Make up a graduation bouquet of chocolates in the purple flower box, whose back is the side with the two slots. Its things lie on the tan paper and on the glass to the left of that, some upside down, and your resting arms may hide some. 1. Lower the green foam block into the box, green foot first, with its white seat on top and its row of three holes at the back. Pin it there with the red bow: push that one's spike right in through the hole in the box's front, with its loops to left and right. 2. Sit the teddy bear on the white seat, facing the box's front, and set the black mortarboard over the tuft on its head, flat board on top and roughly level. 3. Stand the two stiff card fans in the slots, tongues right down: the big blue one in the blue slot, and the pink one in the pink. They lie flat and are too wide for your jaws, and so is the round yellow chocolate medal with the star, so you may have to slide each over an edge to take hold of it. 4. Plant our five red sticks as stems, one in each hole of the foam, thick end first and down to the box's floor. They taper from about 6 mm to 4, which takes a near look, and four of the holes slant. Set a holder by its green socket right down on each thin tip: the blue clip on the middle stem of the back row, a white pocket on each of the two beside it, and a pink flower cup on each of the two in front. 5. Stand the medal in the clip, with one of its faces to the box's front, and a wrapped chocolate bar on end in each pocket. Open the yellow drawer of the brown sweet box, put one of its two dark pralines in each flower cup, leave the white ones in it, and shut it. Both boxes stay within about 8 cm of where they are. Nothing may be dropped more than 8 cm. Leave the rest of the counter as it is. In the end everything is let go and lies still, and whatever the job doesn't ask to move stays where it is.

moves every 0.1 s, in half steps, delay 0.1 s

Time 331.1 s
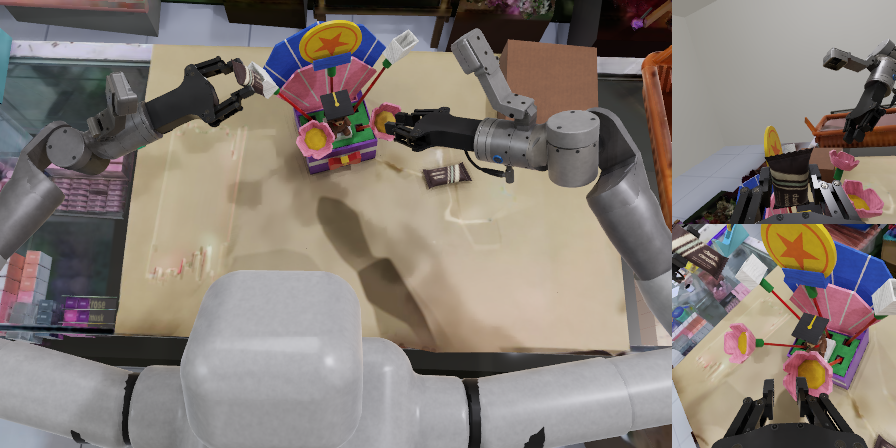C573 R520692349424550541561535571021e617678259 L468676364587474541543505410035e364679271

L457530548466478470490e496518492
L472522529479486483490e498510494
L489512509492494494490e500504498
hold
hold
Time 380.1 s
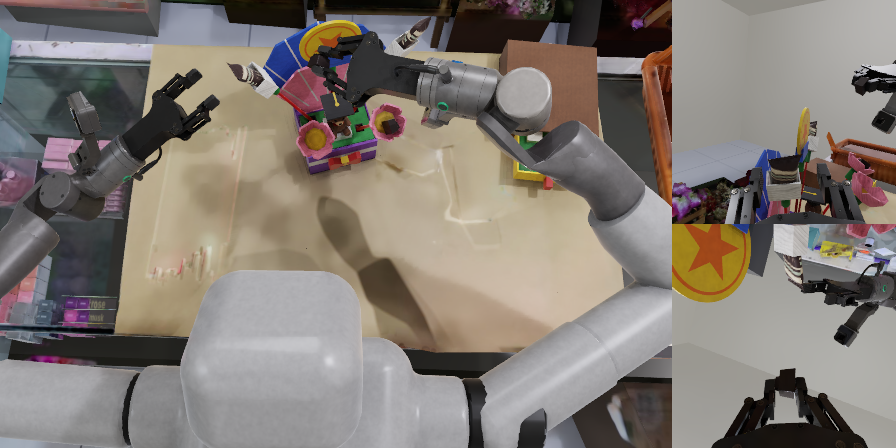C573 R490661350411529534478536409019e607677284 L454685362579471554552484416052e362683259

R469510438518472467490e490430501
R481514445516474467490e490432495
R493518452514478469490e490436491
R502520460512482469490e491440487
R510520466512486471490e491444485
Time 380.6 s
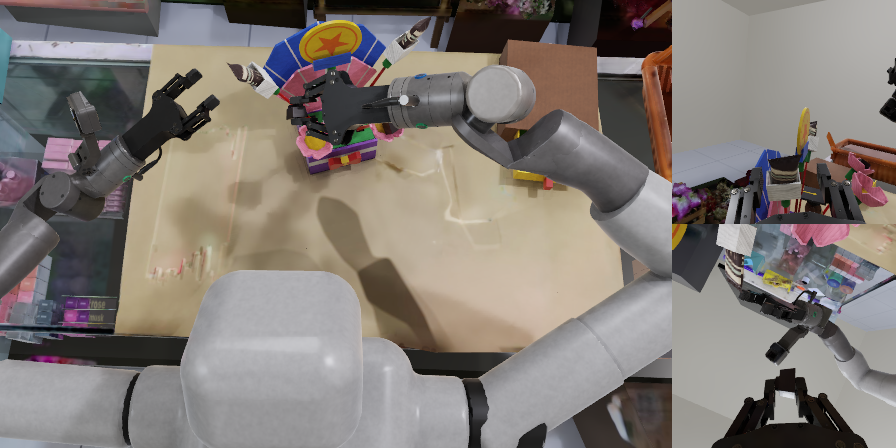C573 R486667336416552518511548413019e604661283 L454685362579471554552484416052e362683259

R515518475511488473490e493450484
R519518479509490474490e493456482
R519514483507492478490e493462484
R519510489505494482490e495468484
R518506493505496484490e495474488
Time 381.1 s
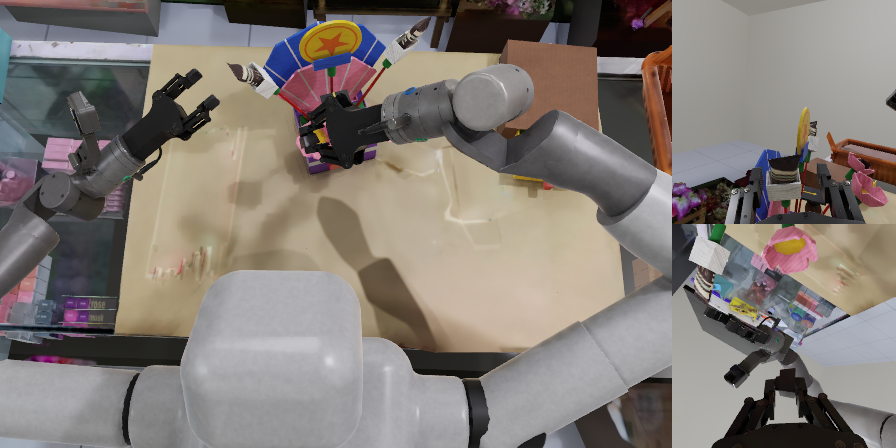C573 R490672330428567515529549417019e603651280 L454685362579471554552484416052e362683259

R514504497505498488490e497482490
R508500498502500494490e498490494
Re500494496
hold
hold
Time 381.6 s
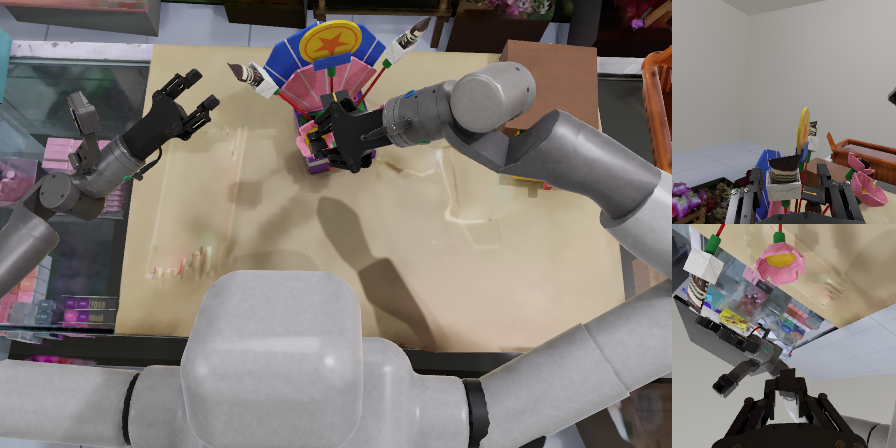C573 R492673330431571515532548418019e602648278 L454685362579471554552484416052e362683259

hold
hold
R498508506
R497518512
R499528516500502502490
R497532514
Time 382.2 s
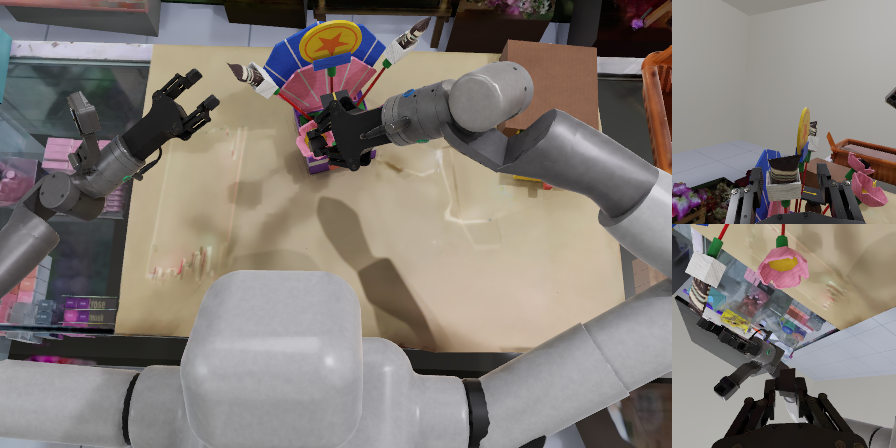C573 R492675332431570516531549419019e602649279 L454685362579471554552484416052e362683259

R499532514
R500520508
R500520508500502502490
R497524512
R499530514
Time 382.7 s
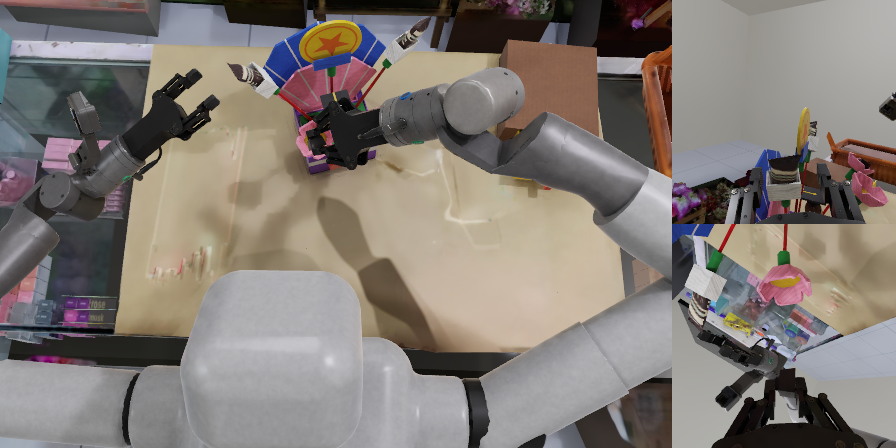C573 R491681335430570517529550418019e603651280 L454685362579471554552484416052e362683259

R499530514500502500490
R499530512
R500520506
R500520508500502502490
R497524512
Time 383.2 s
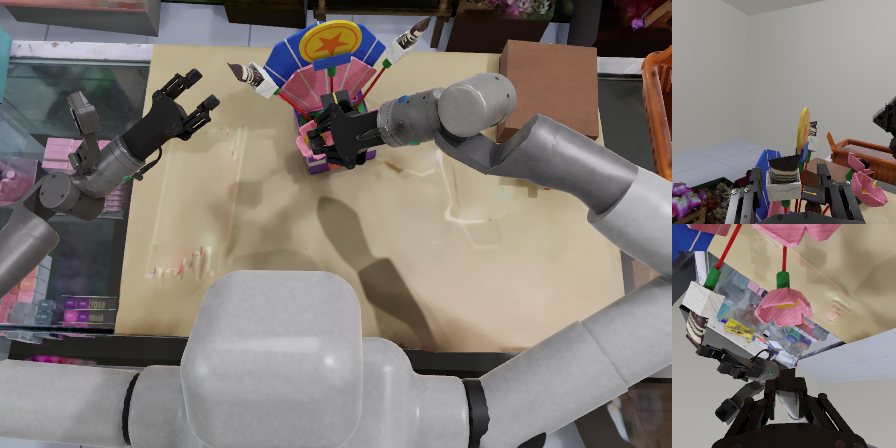C573 R491686338430569519528550418019e603653281 L454685362579471554552484416052e362683259

R499530512
R499530514500502500490
R497530514
R498520506500502502490
R498520506
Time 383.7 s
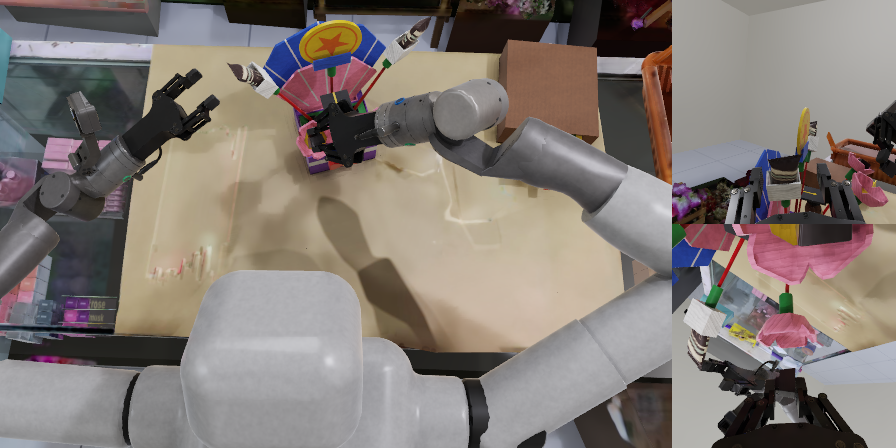C573 R491692341430568520526551418019e603655282 L454685362579471554552484416052e362683259

R499524510
R501528512
R499526514
R499528516
R499518510
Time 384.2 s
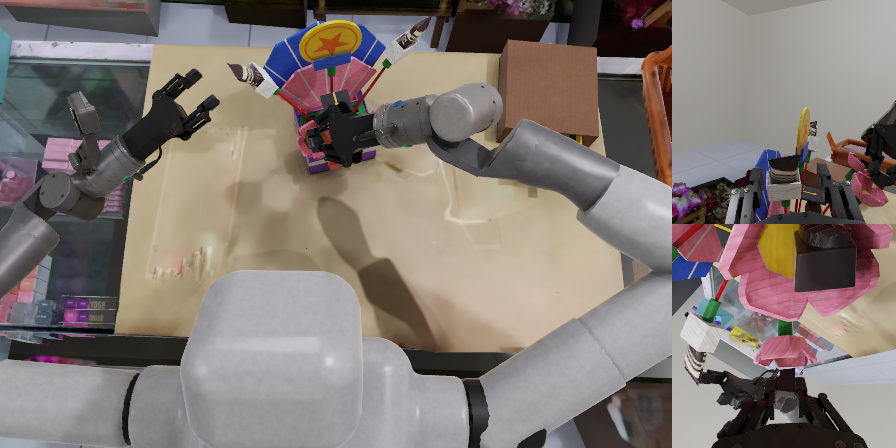C573 R490697344430568520526551418019e603656284 L454685362579471554552484416052e362683259

R502514506
R500514508
R502512506498500500514
R502504502498500500508
R502500500500500500505
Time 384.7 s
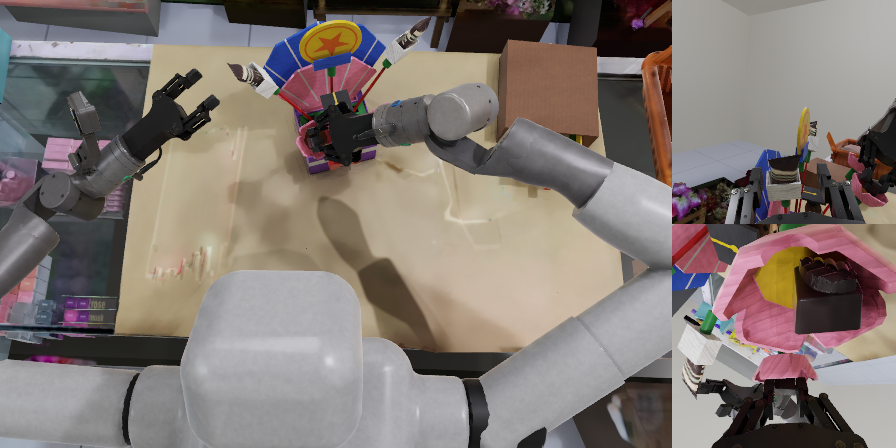C573 R491700345430568520526551418027e602657284 L454685362579471554552484416052e362683259

hold
R506492498
R512482497
R517462485
R519448475
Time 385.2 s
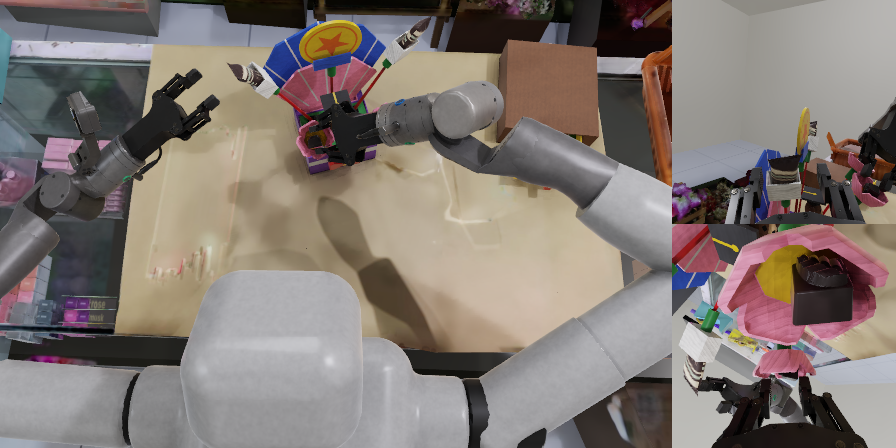C573 R493697344430568519526550418026e604656282 L454685362579471554552484416052e362683259

R509440448502500500474
R496438428502500500474
R491438415502500500485
R490438417
R495462452
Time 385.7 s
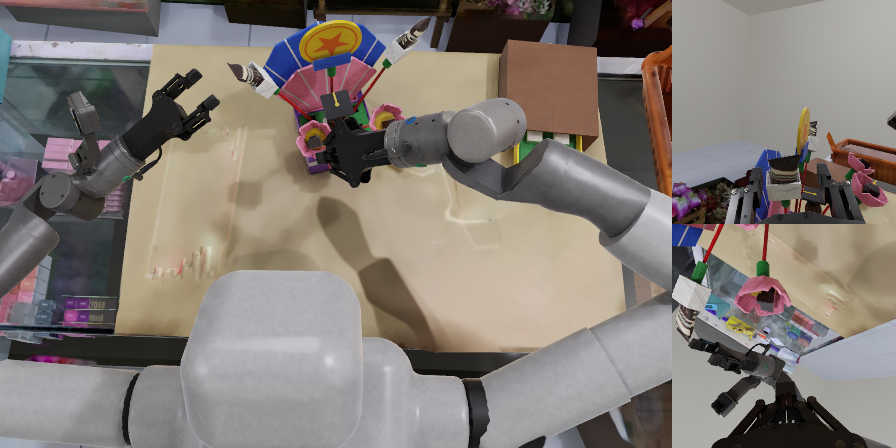C573 R492682327430568519525550417000e606654276 L454685362579471554552484416052e362683259

R499486484
hold
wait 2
R500500498498500500500e500502500
R500502496492500506500e504508500
R500506494483502511500e508520500
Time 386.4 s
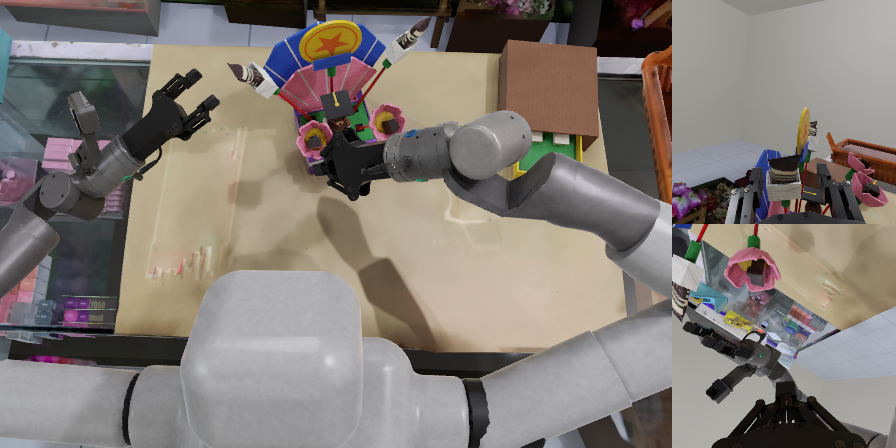C573 R492680324429568518525549417000e608654274 L454685362579471554552484416052e362683259

R502512496475504519500e512532499
R502512496467506524500e516540497
R506512496460510528500e518548495
R510512501456512532500e521554489
R516512505450514535500e521558481
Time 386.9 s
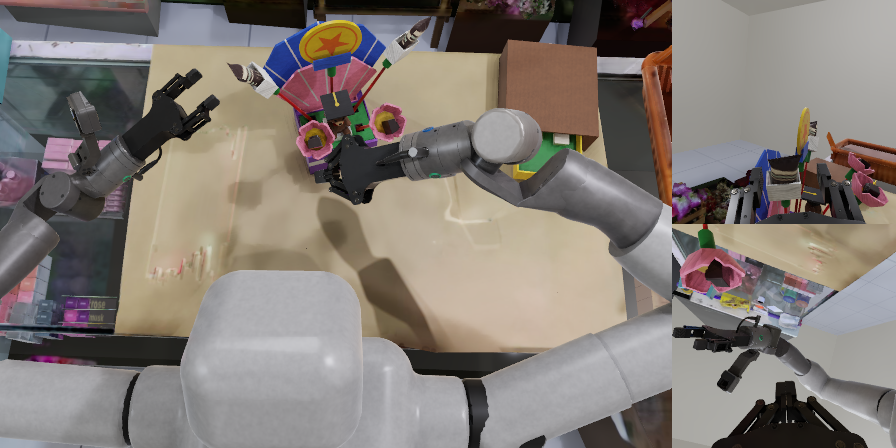C573 R492682321416554504512526404000e611663272 L454685362579471554552484416052e362683259

R523512513444518539500e521558473
R533514522442522541500e520558465
R542518532440526543500e520554455
R554522543438532543500e519548447
R567532552436536541500e515538441
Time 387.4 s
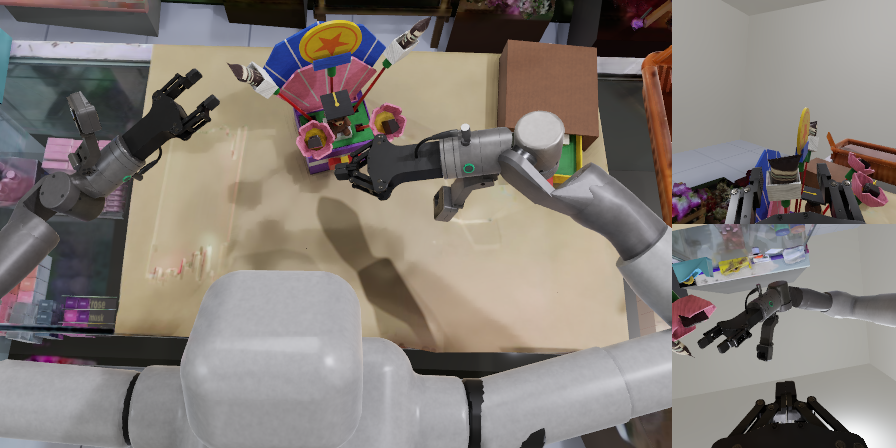C573 R501683326402520502493475403000e616676263 L454685362579471554552484416052e362683259

R581542556434538539500e514528435
R595556561434542537500e510516432
R607572562436546535500e506502430
R617586558438550531500e504488432
R627598551439552525500e499478436
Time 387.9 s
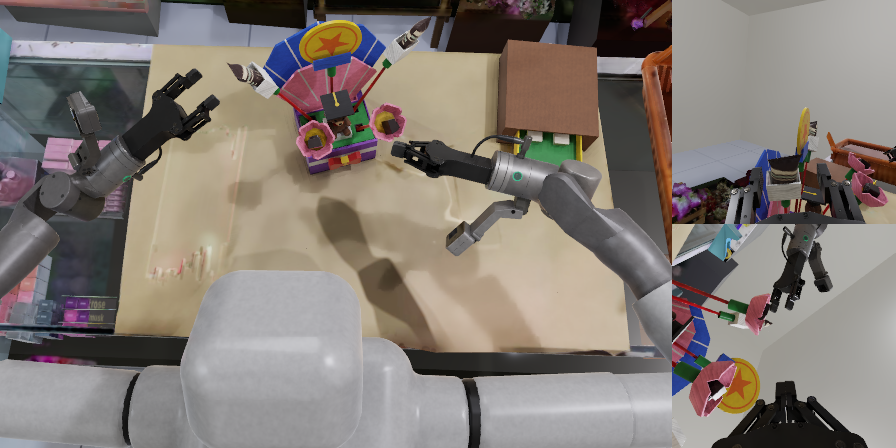C573 R524695341406496535480424438000e618678247 L454685362579471554552484416052e362683259

R634604539441550521500e497466444
R639610525443550517500e494454454
R639618513445550511500e492446464
R636616499450548507500e489442473
R631608487454544504500e489442483
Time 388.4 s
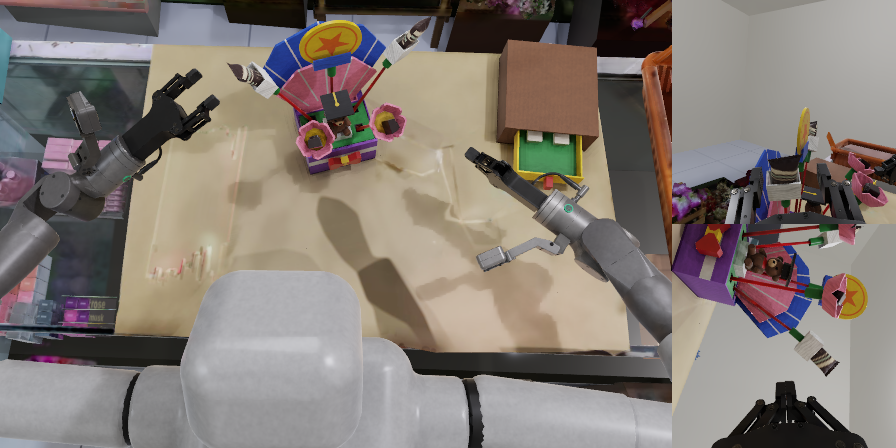C573 R558719348431508572479403490000e617669236 L454685362579471554552484416052e362683259

R625602479456540500500e486444493
R618590472460536498500e486446501
R606578468466532498500e488450507
R592568467470528496500e487456511
R576556468474524495500e489464511
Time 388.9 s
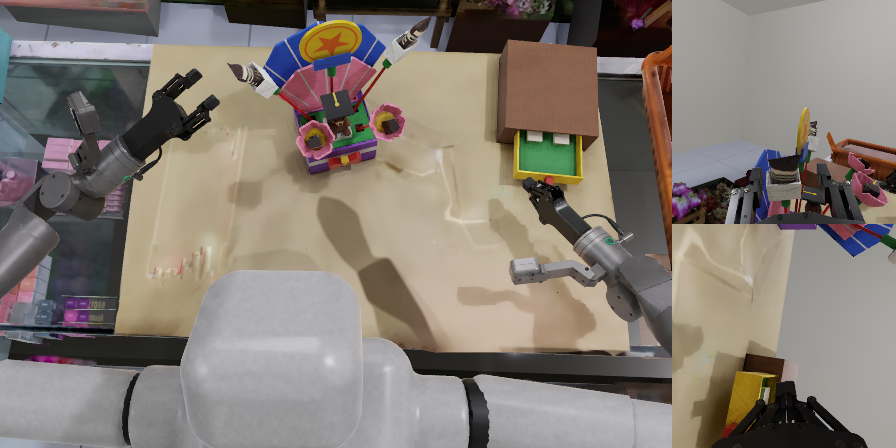C573 R585739342455532583483405527000e614657235 L454685362579471554552484416052e362683259

R562544473480518495500e491470512
R543530480486514495500e493480512
R527520487492508498500e496488508
R510510493e498496504
R504504496
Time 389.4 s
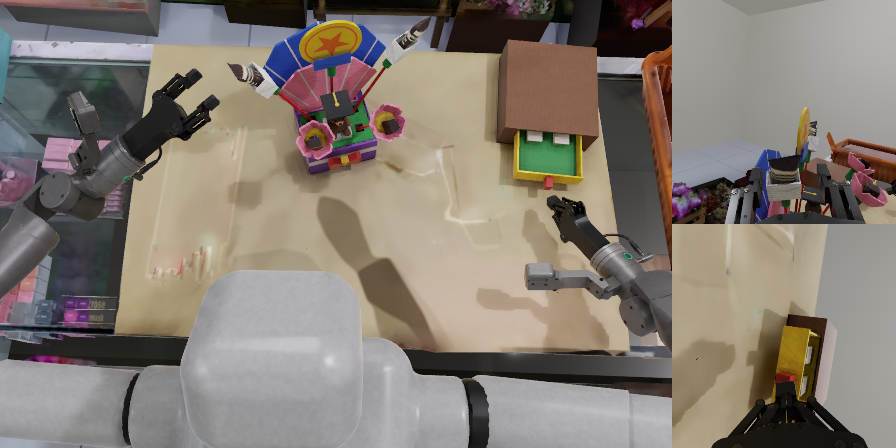C573 R595745338464542584484409538000e612652237 L454685362579471554552484416052e362683259

hold
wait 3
R498510506
R495518516
R491524520
R495516514
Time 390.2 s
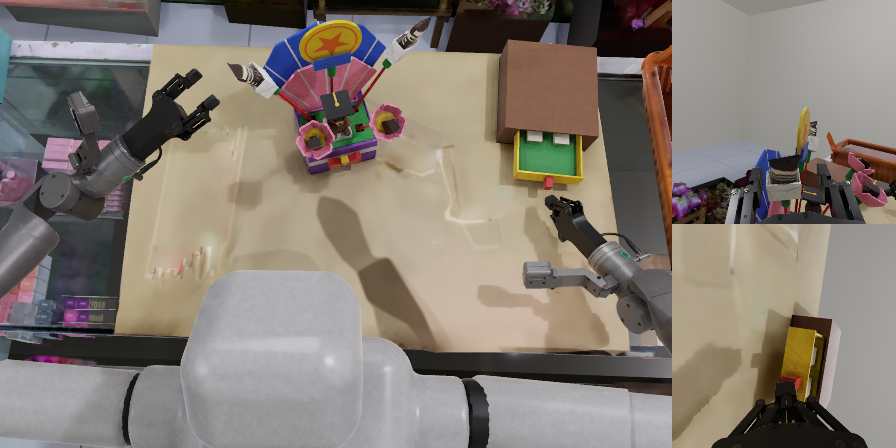C573 R594748340465542584484409539000e613654238 L454685362579471554552484416052e362683259

R495512514
R497514520
R497510522
R501504520
R503500524
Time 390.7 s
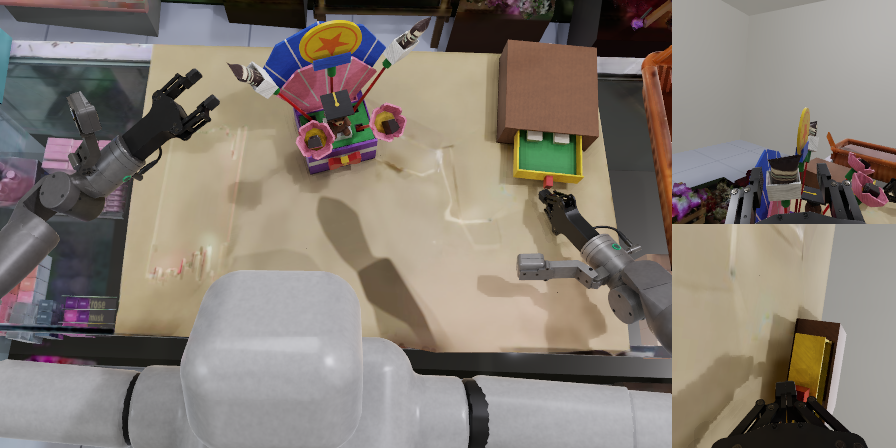C573 R593751344465542583484409539000e615659239 L454685362579471554552484416052e362683259

R504498530
R504496534
R504496534
R502496534
R502496532
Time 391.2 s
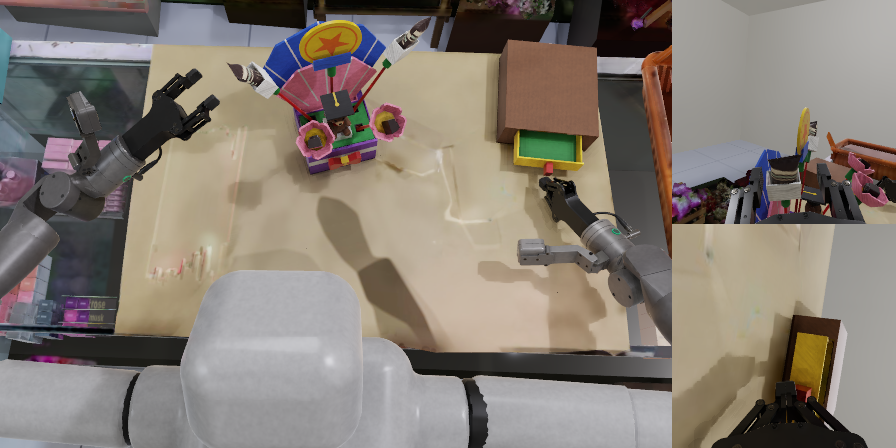C573 R594751351465543583483410539000e616664241 L454685362579471554552484416052e362683259

R503496526
R503496526
R502498530
R502496534
R503496526
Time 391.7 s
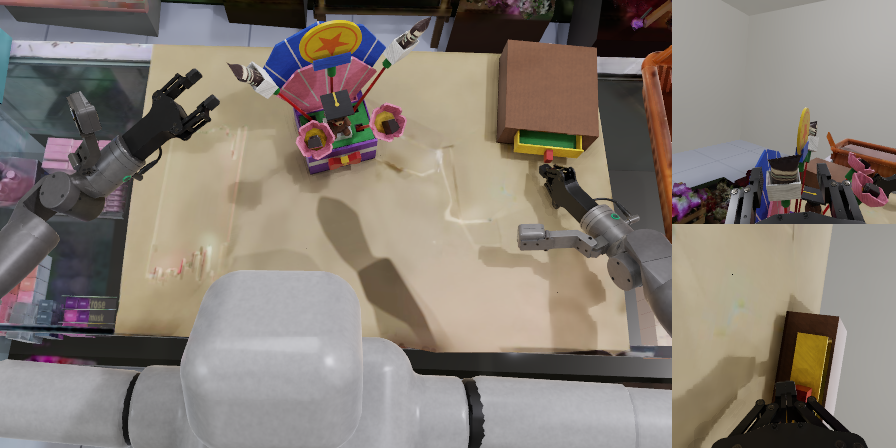C573 R595751358465543583484410539000e617670242 L454685362579471554552484416052e362683259

R503496526
R502498528
R503496526
R503496520
R501496518
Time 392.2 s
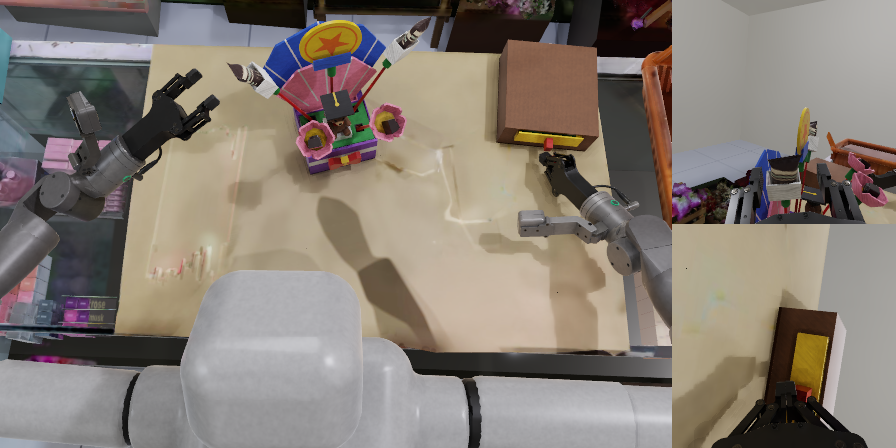C573 R596751363465542583484409539000e618674243 L454685362579471554552484416052e362683259

R501496512
R500496508
R500494494500500500540
R499492482500500500540
R497492480500500500540
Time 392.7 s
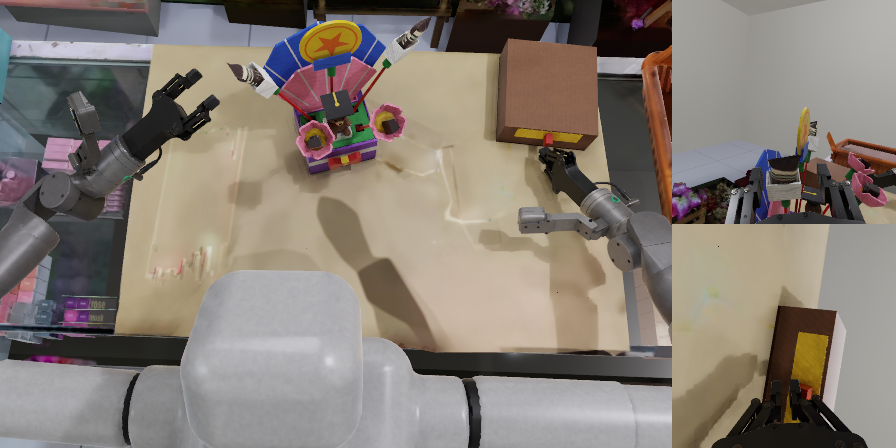C573 R596750363464542583484409539028e617672242 L454685362579471554552484416052e362683259

R500464460500500500522
R505432440500500500509
R510416428
R506418426
R502450456e474448463
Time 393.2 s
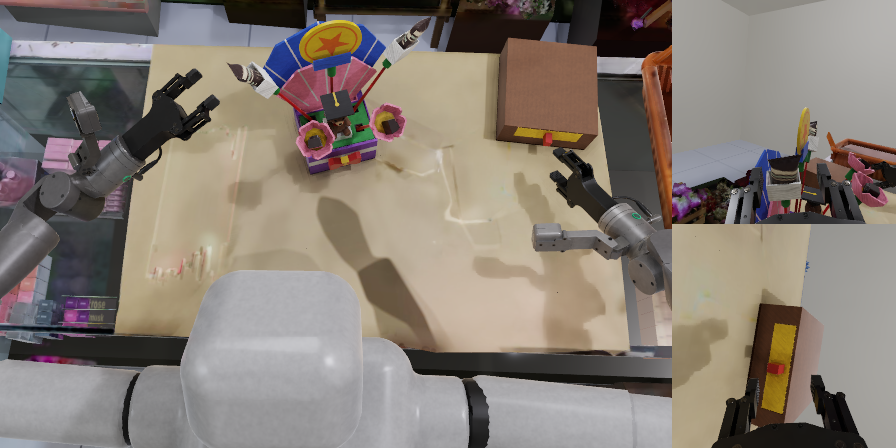C573 R597734349464542583484409539049e614656237 L454685362579471554552484416052e362683259

R501486486e493492480
R496498500
hold
hold
hold
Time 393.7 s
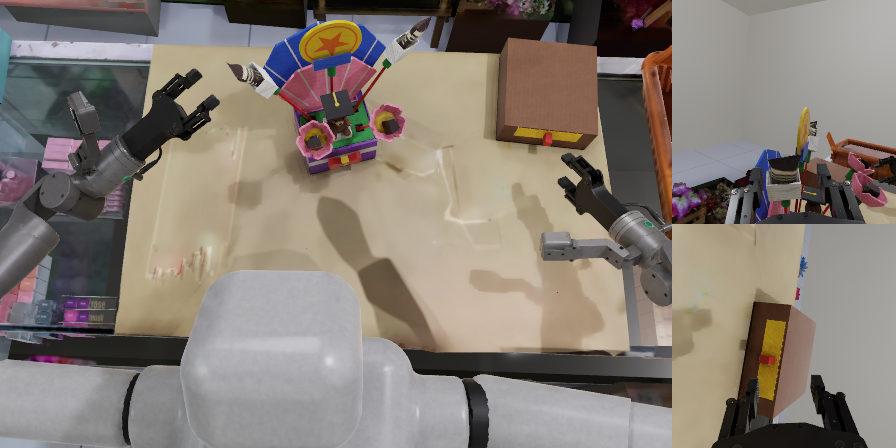C573 R598732347465542583484409539049e611650233 L454685362579471554552484416052e362683259

hold
hold
hold
hold
hold
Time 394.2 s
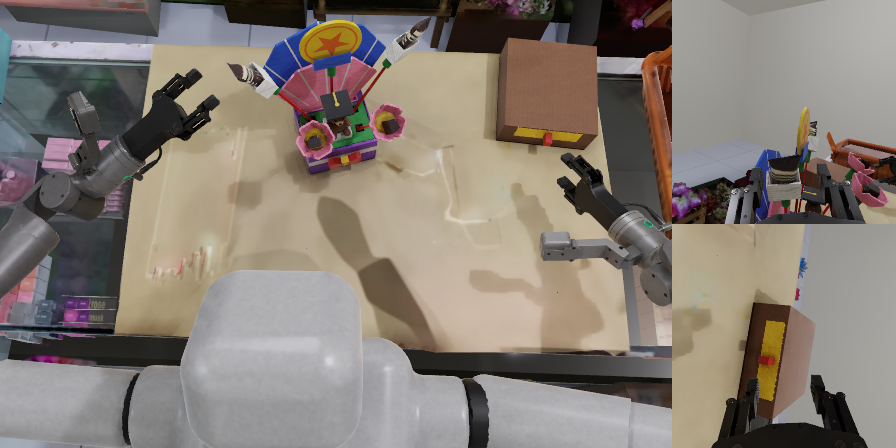C573 R597732347464542583484409539049e611650233 L454685362579471554552484416052e362683259

hold
hold
hold
hold
hold
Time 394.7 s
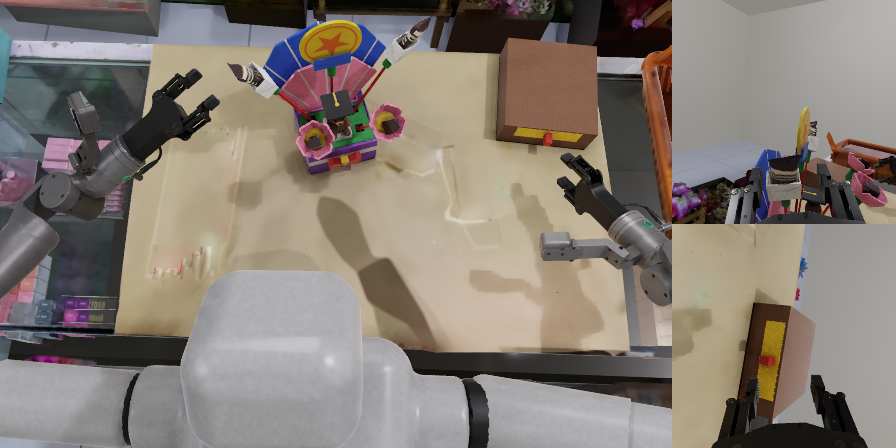C573 R597732347464542583484409539049e611650233 L454685362579471554552484416052e362683259

done
